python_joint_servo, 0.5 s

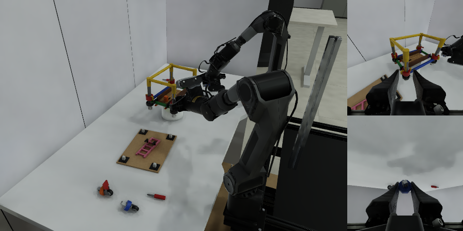R joints 23 94 -42 -55 48 -61, 302 -325 50, 35 -51 -79, 83 56 0, 27. L joints -45 77 -30 -16 -26 14, 291 61 162, 75 -57 -34, -61 -79 0, 34. Camera -31 842 643, 34 -77 -55, -91 -41 0
right.servo_j([0.408, 1.641, -0.725, -0.968, 0.839, -1.073])
right.gripper.move(0.027)
left.servo_j([-0.777, 1.352, -0.515, -0.284, -0.448, 0.247])
left.gripper.move(0.034)

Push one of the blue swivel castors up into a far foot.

right.servo_j([0.419, 1.616, -0.738, -0.950, 0.862, -1.105])
right.gripper.move(0.018)
left.gripper.move(0.035)
